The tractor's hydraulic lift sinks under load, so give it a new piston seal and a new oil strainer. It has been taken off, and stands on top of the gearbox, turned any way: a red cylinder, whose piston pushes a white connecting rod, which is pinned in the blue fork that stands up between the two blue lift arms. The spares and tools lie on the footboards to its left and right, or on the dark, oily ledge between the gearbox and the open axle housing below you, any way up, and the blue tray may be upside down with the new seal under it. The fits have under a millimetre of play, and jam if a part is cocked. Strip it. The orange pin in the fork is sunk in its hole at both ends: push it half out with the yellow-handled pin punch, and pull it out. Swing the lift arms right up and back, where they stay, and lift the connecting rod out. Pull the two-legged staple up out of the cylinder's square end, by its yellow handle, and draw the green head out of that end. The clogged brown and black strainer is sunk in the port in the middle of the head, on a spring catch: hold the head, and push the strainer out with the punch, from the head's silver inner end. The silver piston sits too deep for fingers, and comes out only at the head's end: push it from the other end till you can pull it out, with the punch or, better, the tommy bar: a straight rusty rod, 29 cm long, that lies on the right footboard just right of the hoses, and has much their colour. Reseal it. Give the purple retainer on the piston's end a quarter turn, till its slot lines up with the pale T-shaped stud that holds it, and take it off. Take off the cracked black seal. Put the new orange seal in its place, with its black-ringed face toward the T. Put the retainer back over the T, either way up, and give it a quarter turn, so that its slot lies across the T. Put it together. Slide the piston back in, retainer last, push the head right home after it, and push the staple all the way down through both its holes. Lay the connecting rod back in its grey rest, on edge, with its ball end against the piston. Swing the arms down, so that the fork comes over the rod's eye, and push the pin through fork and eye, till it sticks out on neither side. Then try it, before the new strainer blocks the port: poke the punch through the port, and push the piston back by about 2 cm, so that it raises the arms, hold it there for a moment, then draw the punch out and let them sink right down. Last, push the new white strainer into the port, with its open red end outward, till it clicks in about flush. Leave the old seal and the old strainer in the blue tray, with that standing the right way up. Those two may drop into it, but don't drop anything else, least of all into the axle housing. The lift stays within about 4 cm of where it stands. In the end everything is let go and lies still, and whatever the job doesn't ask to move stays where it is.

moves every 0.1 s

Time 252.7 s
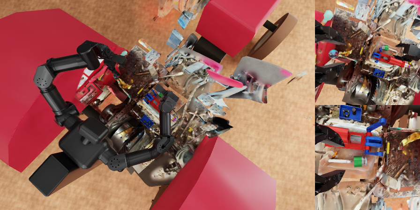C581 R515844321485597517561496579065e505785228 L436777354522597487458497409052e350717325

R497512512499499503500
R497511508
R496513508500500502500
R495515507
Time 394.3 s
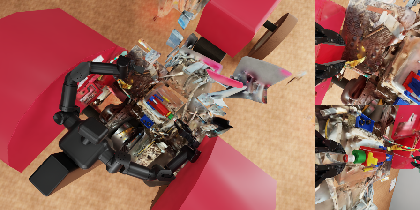C581 R541852272458562566566472570023e503800182 L438833367485599500472496404042e380746338

R499508500
R499507500499501501490
R499506500
R499504500
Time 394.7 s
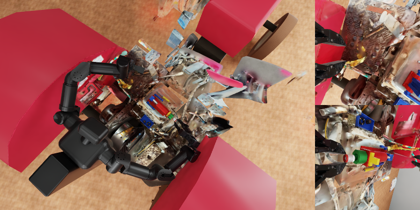C581 R541854272458562566567473569023e503801182 L438833367485599500472496404042e380746338

R499502500
hold
hold
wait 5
R498500500501499501490
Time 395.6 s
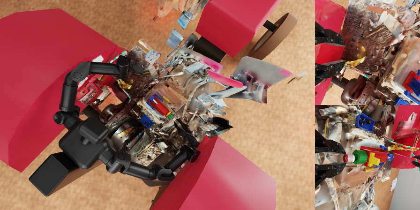C581 R540854272457562566567473569023e503801182 L438833367485599500472496404042e380746338

R496499500503497501490
R496498501503498501490
R498497504
R498497505
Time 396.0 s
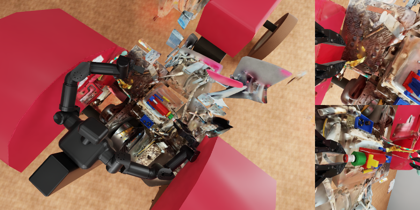C581 R539854272455560566566472570023e502802183 L438833367485599500472496404042e380746338

R497498505
R498499503
R497500502
R497500503
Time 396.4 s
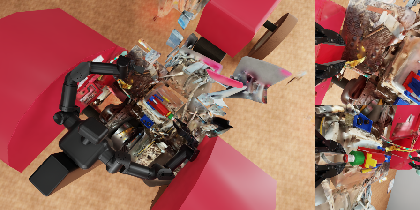C581 R538854274455560566566472570023e502802183 L438833367485599500472496404042e380746338

R496500503
R497499503
R497499503
R496499504
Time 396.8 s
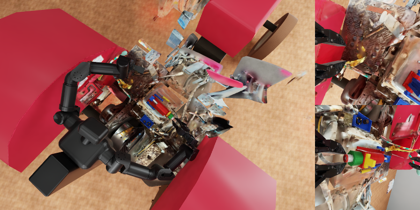C581 R536854275455560566566472570023e502802182 L438833367485599500472496404042e380746338

R495499504
R497499503
hold
hold
